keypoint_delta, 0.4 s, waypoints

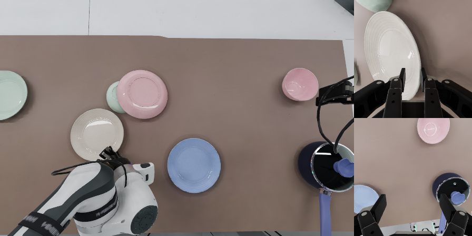R 384 427 105, 4 100 2, 99 -3 -15, 88. L -222 718 -6, -47 77 43, 57 64 -51, 28. Camera 755, 2 99 17, 100 -2 0

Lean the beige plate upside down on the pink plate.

L501509509495496503500501497
